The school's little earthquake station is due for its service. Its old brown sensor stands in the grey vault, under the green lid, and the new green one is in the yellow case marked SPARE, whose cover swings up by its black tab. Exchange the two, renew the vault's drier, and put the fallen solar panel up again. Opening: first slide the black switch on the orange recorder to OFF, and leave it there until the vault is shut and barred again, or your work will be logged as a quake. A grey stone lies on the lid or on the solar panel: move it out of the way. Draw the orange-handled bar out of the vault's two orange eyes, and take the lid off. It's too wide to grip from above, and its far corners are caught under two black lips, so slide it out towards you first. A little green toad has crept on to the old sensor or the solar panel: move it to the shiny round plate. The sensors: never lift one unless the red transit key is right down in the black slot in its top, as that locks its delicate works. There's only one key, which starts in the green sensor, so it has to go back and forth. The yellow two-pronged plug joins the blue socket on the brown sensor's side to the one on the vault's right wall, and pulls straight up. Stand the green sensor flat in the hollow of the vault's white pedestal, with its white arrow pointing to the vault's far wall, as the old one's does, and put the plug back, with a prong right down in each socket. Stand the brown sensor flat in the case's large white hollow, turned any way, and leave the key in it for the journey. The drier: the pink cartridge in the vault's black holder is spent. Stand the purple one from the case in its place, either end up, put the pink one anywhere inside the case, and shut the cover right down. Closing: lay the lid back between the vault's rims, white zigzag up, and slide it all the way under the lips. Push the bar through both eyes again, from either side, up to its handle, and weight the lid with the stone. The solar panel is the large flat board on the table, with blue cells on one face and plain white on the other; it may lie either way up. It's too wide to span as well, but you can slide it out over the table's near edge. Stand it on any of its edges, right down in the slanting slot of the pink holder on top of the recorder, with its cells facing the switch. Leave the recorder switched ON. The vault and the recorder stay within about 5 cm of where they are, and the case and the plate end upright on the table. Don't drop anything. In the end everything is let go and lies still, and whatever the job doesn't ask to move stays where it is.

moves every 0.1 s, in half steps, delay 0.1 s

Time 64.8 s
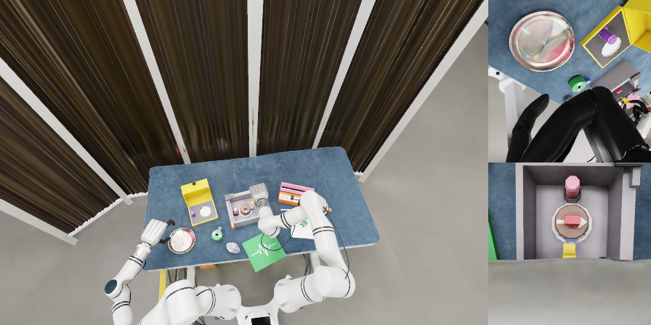C557 R505791387472596492474500596013e558709342 L405782342555582517531461586052e402738238

R538472542
R523514529
R517536514
R513530511
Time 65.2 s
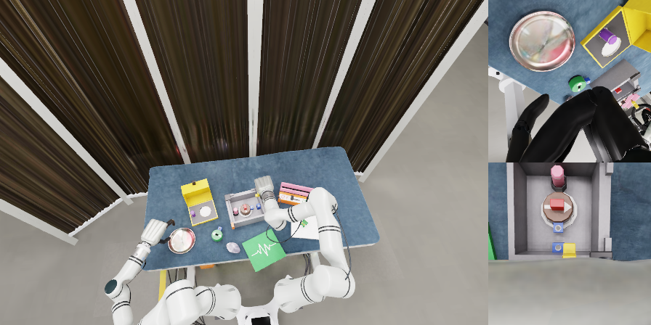C557 R511790393471596493474499597013e563706342 L405782342555582517531461586052e402738238

R511522511
R509516509502500500491
R505508507
R504510502
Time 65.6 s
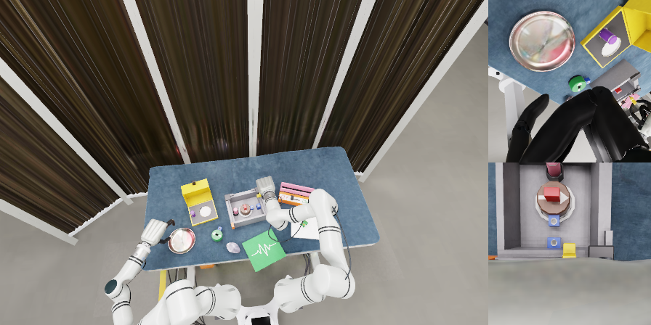C557 R512794395471596494474499597013e564709341 L405782342555582517531461586052e402738238

R500512502
R500510500
R500508500
R500508502
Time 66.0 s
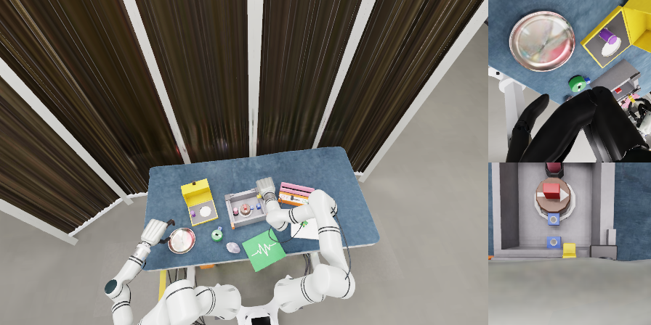C557 R512795395471596494474498597013e564711341 L405782342555582517531461586052e402738238

R502508502
R502506502
R500504502500500500519
R500502502500500500519
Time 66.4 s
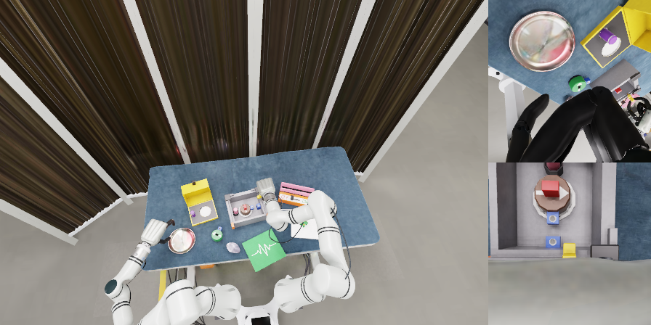C557 R512797395471596494474498597013e563712341 L405782342555582517531461586052e402738238

R500500500500500500510
hold
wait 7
R500484500 L525496511498502500500
R500470500 L550490523494502501500
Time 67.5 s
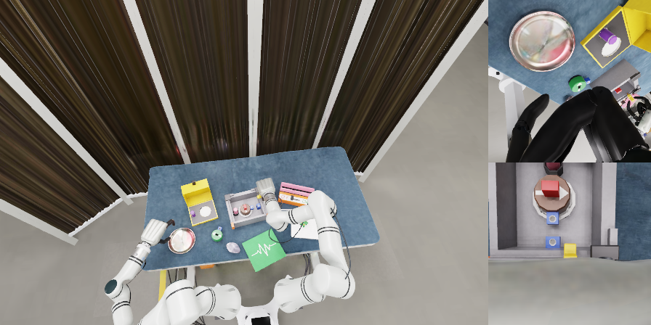C557 R513796394471596493475499597021e564711341 L407781343555582517531461587052e401738238

R512466503 L564498527492504503509
R528470503 L559508528491504505509
R536476502 L561512530492504503500
R542476500 L563510531492504503507
